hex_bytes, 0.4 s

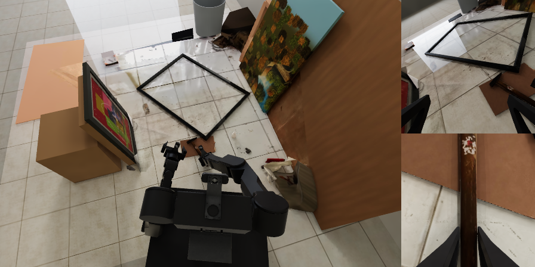R 15 1456 625, -23 88 41, 85 -1 52, 22. L -163 1195 604, 5 37 93, 93 31 -18, 99. Camera 1485, 0 87 50, 100 1 0

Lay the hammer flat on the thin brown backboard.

7F27F78018068027F0FFF800800800800800800020
